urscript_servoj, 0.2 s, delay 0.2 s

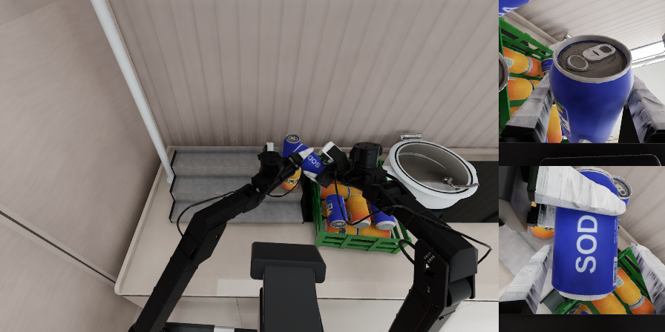R joints 20 101 -98 17 14 -30, 454 -135 307, 73 54 -42, 68 -67 31, 85. L joints -43 130 -120 -14 -2 -66, 483 -104 307, 71 -70 -4, -22 -27 94, 66. Camera -46 46 843, 66 4 -75, 6 -100 -1
servoj([0.3490, 1.7624, -1.7161, 0.2897, 0.2420, -0.5180]) # right
rq_move(40) # right
servoj([-0.7575, 2.2768, -2.0877, -0.2437, -0.0333, -1.1533]) # left
rq_move(88) # left

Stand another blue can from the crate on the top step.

servoj([0.2569, 1.6801, -1.6577, 0.4103, 0.2526, -0.4845]) # right
rq_move(37) # right
servoj([-0.6875, 2.2221, -2.1338, -0.1968, -0.0507, -0.9005]) # left
rq_move(192) # left
